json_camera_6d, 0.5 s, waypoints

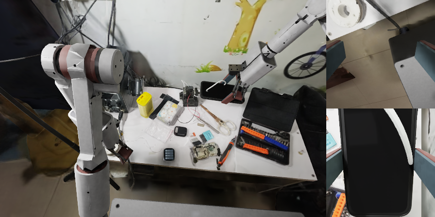R 213 -55 590, -30 47 83, 13 -84 52, 74. L -145 131 477, -1 61 79, 89 37 -28, 78. Camera 583, -4 -54 -84
{"right": {"position": [0.213, -0.055, 0.590], "rotation": [-0.945, -0.265, -0.192, 0.131, -0.843, 0.521], "gripper": 0.074}, "left": {"position": [-0.145, 0.131, 0.477], "rotation": [0.463, -0.695, 0.549, 0.886, 0.372, -0.276], "gripper": 0.078}}

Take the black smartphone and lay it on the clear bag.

{"right": {"position": [0.134, 0.043, 0.558], "rotation": [-0.909, 0.181, -0.376, -0.368, -0.773, 0.516], "gripper": 0.062}, "left": {"position": [-0.023, 0.079, 0.448], "rotation": [0.785, -0.590, 0.190, 0.614, 0.700, -0.366], "gripper": 0.078}}
